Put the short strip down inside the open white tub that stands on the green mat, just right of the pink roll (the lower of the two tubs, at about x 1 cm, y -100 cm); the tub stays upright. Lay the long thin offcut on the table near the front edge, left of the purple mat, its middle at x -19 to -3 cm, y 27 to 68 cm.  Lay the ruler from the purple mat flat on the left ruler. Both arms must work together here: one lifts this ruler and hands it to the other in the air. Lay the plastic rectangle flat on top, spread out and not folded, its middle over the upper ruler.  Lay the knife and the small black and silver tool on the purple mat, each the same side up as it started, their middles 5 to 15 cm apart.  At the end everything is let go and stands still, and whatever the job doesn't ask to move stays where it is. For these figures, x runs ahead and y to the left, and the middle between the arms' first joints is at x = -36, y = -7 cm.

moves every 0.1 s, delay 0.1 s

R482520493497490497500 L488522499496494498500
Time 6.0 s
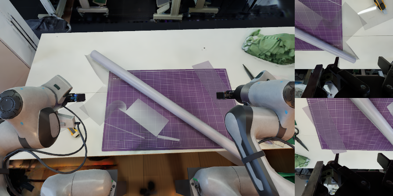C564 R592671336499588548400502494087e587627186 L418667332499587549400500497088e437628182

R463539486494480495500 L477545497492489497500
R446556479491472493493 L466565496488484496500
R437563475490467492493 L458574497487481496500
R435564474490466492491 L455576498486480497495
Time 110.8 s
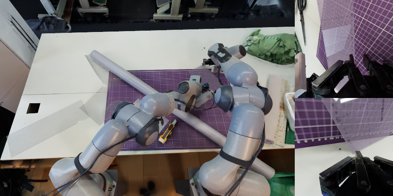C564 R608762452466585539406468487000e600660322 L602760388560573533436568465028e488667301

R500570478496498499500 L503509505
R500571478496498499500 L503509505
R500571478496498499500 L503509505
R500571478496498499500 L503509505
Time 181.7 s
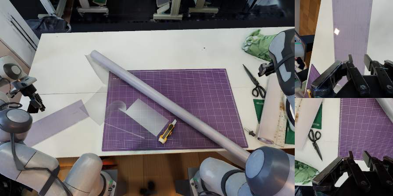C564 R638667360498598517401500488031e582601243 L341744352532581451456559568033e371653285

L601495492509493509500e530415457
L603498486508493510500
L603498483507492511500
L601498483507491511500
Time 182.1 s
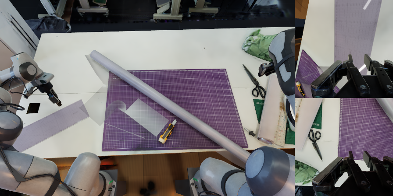C564 R638667360498598517401500488031e582601243 L370743358527589463447546572033e377635277

L598498484508491511500
L594499486509490511500e563442482
L591500487509490511500e568447486
L588500487508490512505
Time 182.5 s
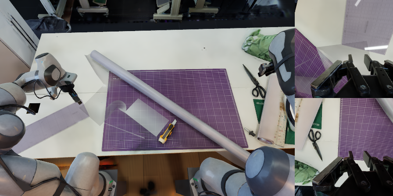C564 R638667360498598517401500488031e582601243 L400743361522594475439533572033e389621274

L585500489508490513505
L585500492509489513505
L584501494509489513500
L581502495509489513500
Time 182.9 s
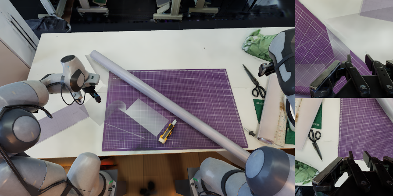C564 R638667360498598517401500488031e582601243 L429742364514598487431519570039e405613274

L579503496510489513500e563482499
L570505497509490512500e553488503
L560508497508491511500
L550515497506493509500
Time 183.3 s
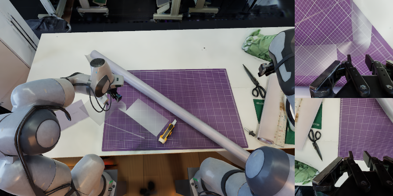C564 R638667360498598517401500488031e582601243 L457742365505600497425506566039e418610277

L545521498504494506500
L541526498501496503500
L542530500500496500500
L529524501499497498500
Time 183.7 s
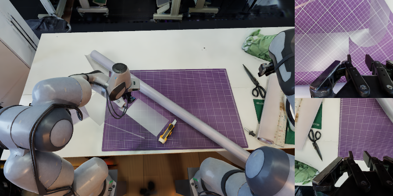C564 R638667360498598517401500488031e582601243 L472747364498600501424498565039e423611282

L516518502498497497500
L503512502499497498500
L495507503500497499500
L494505501500497500500
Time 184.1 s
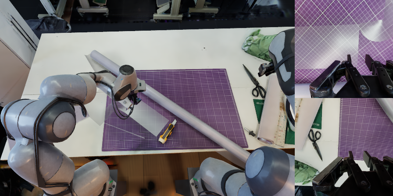C564 R638667360498598517401500488031e582601243 L476751365500600500424500564039e423614287

L496503500500497500500
L497503499
L499503499
L499502498
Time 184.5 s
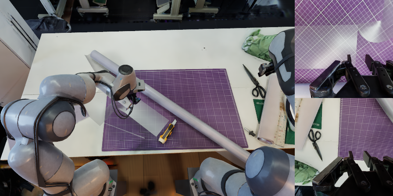C564 R638667360498598517401500488031e582601243 L475751365500600500422500563039e423615287

L500502498
L500502498
L500501498
hold
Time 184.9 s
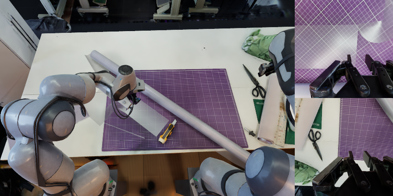C564 R638667360498598517401500488031e582601243 L476751365500600500422500562039e423615287

hold
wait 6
L497508499
L496517497
L496524496
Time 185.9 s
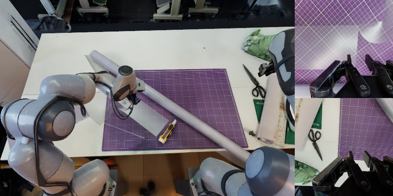C564 R638667360498598517401500488031e582601243 L475753365499600500422499562039e422616288

L499528495
L503527497
L504524499
L505516501
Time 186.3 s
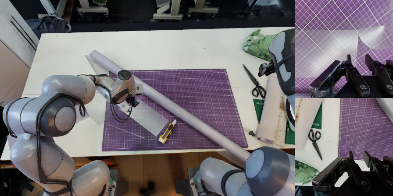C564 R638667360498598517401500488031e582601243 L473760363500600500422500562039e422618291

L504509502
L504503504
L503501505
L503500505
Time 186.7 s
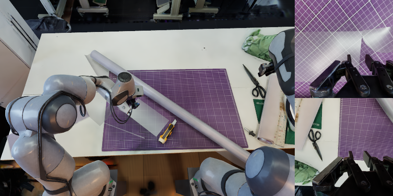C564 R638667360498598517401500488031e582601243 L474762362500600500422500562039e421619293

L503500505
L502500505
L502501504
L501501502
hold
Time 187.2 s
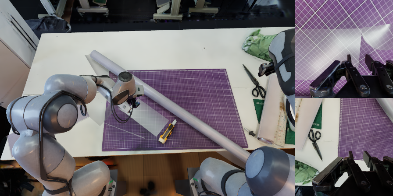C564 R638667360498598517401500488031e582601243 L475762364500600500422500562039e422619293

hold
L498501499
hold
hold
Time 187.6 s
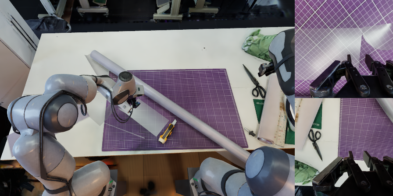C564 R638667360498598517401500488031e582601243 L474762363500600500422500562039e422620294

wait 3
L500501500
L500505500
L500509500
L500512500
